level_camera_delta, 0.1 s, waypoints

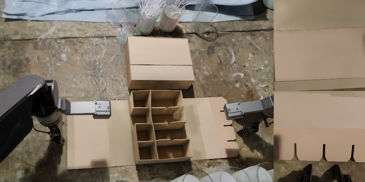R 495 845 309, -10 99 -1, -10 0 99, 43. L -80 845 254, 11 99 2, 11 1 -99, 46. Camera 859, 16 89 43, 99 -17 0

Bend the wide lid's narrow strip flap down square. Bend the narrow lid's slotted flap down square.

R496499500500501501499 L504501497500501499499
